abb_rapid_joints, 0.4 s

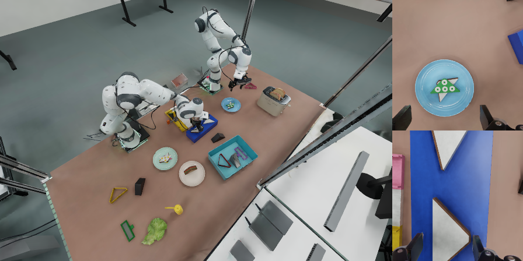R joints 33 21 22 -122 -13 141 -26, 329 -56 91, -1 -1 -100, 100 0 -1, 64. L joints 8 -35 -26 -150 -16 117 19, 343 399 271, 0 0 -100, -42 -91 0, 84. Camera 871 -572 1204, -40 38 -83, 68 73 0
T_ROB_R: MoveAbsJ [32.7,21.1,22.3,-121.6,-13.1,140.6,-26.0], vmax, fine, tool0;
T_ROB_R: g_MoveTo 64.0;
T_ROB_L: MoveAbsJ [7.9,-35.1,-25.8,-150.2,-16.4,116.7,19.2], vmax, fine, tool0;
T_ROB_L: g_MoveTo 83.9;

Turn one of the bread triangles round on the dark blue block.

T_ROB_R: MoveAbsJ [33.4,22.5,21.4,-121.4,-14.4,142.5,-25.1], vmax, fine, tool0;
